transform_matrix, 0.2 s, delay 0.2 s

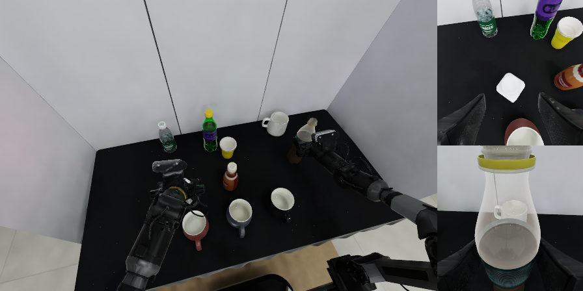R 434 -294 169, 93 5 -35, 5 -100 0, 62. L 336 187 205, 59 -7 -81, -12 -99 0, 67. Camera 85 127 758, 55 -13 -82, -23 -97 0
right matrix: 0.352 0.055 0.934 0.434 0.024 -0.999 0.049 -0.294 0.936 0.005 -0.353 0.169; gripper: 0.062
left matrix: 0.802 -0.116 0.586 0.336 -0.095 -0.993 -0.067 0.187 0.590 -0.002 -0.807 0.205; gripper: 0.067

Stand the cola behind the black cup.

right matrix: 0.290 0.059 0.955 0.437 0.025 -0.998 0.054 -0.292 0.957 0.008 -0.290 0.192; gripper: 0.021
left matrix: 0.802 -0.116 0.586 0.336 -0.095 -0.993 -0.066 0.187 0.590 -0.002 -0.807 0.205; gripper: 0.068
